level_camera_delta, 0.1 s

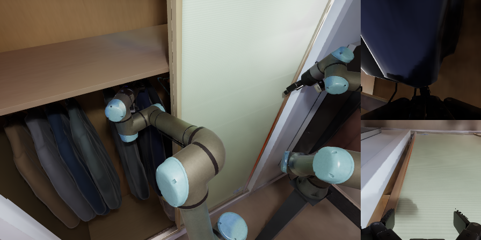R 612 645 921, -23 88 41, -88 0 -48, 88. L -223 555 873, 7 19 98, -99 9 6, 0. Camera 2063, 0 69 73, 100 0 0

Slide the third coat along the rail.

L513500507500507498499
